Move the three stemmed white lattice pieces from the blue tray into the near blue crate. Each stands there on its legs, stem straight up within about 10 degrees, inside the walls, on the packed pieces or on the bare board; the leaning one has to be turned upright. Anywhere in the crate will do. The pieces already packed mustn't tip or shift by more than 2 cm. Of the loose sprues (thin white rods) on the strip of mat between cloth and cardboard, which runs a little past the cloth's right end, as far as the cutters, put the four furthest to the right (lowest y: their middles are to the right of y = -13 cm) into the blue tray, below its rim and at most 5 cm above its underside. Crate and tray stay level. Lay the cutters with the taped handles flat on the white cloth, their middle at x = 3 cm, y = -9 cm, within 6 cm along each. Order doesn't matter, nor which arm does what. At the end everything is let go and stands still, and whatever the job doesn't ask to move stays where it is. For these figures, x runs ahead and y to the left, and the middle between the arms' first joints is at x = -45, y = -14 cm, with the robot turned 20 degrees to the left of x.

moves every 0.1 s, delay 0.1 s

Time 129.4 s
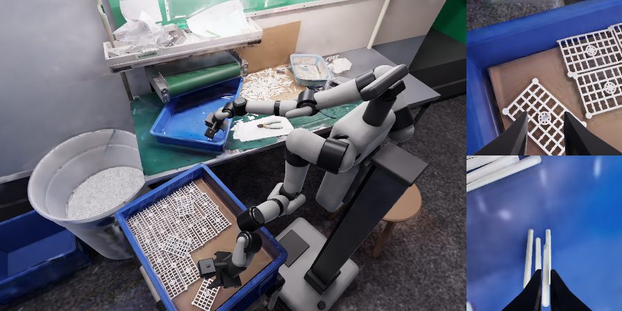C548 R470738495467594511411465530011e571666464 L479719314433571479469499595025e551713392

R498498502
hold
R499500498
hold
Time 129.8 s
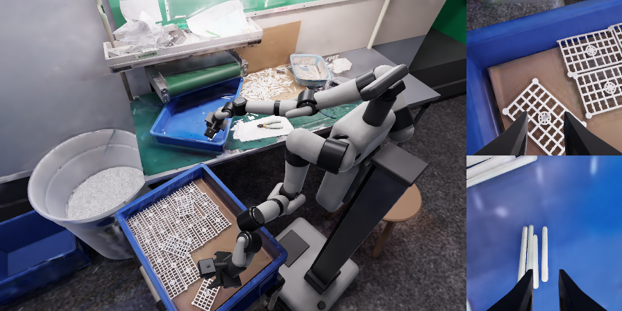C548 R470737496467593513412464530018e571665464 L479719314433571479469499595025e551713392

hold
hold
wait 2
R501496500
R502491500
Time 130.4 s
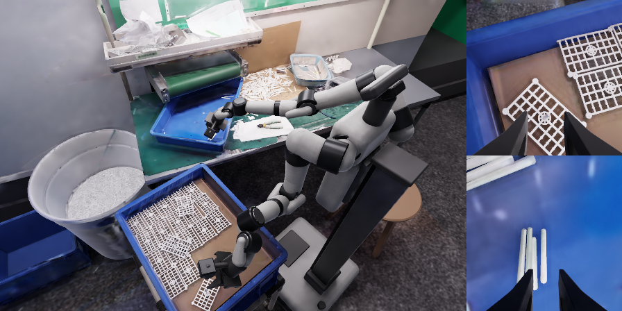C548 R470737495466593512412464530018e571664465 L479719314433571479469499595025e551713392

R503479502
R505472506
R507465509e521498525
R506461509e526506529
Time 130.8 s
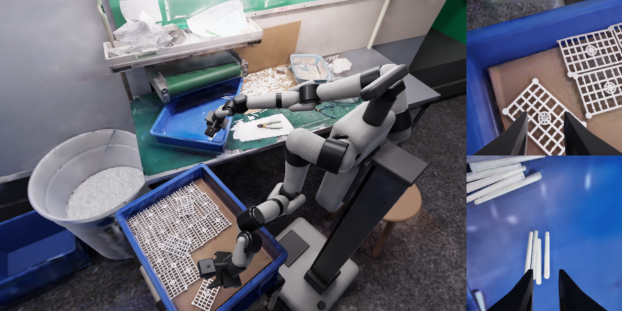C548 R471730493466594511411465530018e573658467 L479719314433571479469499595025e551713392

R508468502
R512479502
R508481502
R503481500
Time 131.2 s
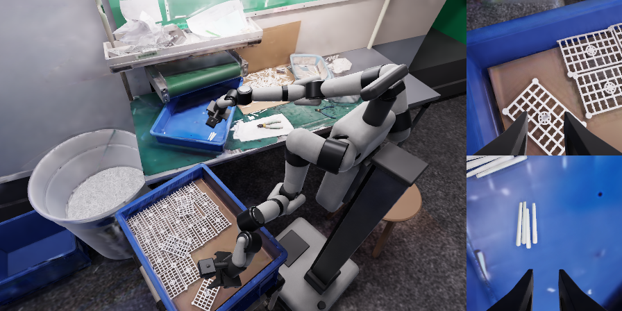C548 R473719494466593512412464531018e580659476 L479719314433571479469499595025e551713392

R502491498
R502497498
R502500498
R501500497
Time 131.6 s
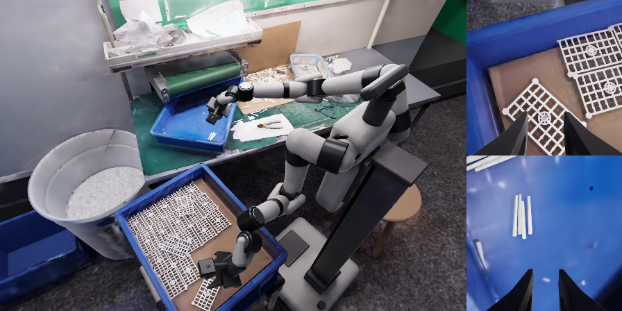C548 R474715495465593513412463530018e581657477 L479719314433571479469499595025e551713392

R501500497
R501500497
R500499497
hold
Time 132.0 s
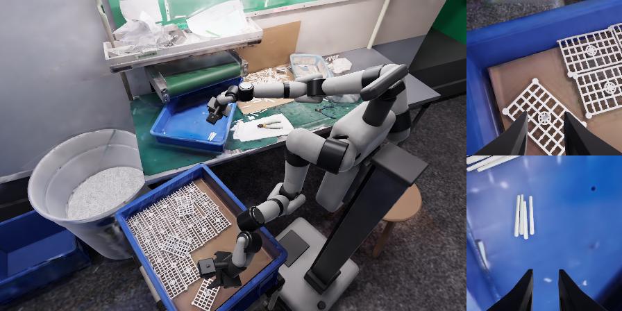C548 R474715494466593513412464530018e581657477 L479719314433571479469499595025e551713392

hold
hold
hold
hold
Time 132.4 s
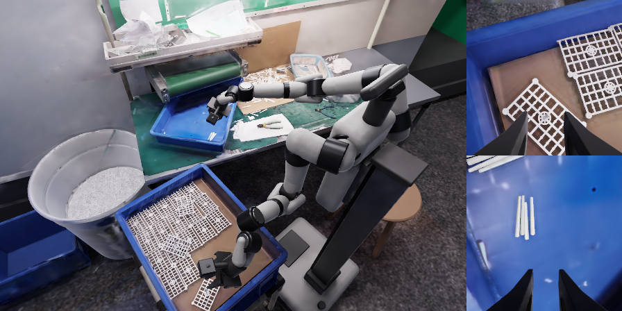C548 R474715494466593512412464530018e581657477 L479719314433571479469499595025e551713392

hold
hold
hold
hold
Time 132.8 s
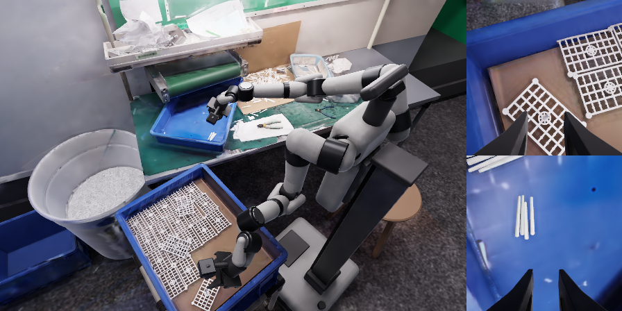C548 R474715494466593512412464530018e581657477 L479719314433571479469499595025e551713392

hold
hold
hold
hold
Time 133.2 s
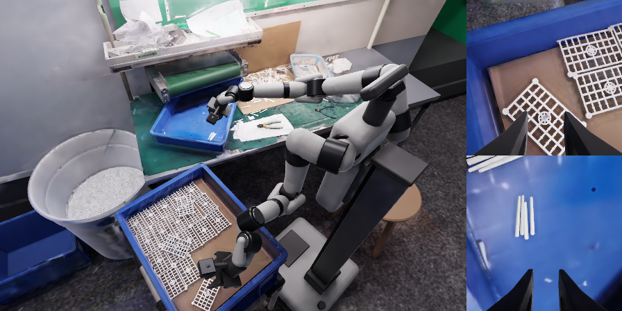C548 R474715494466593512412464530018e581657477 L479719314433571479469499595025e551713392

done
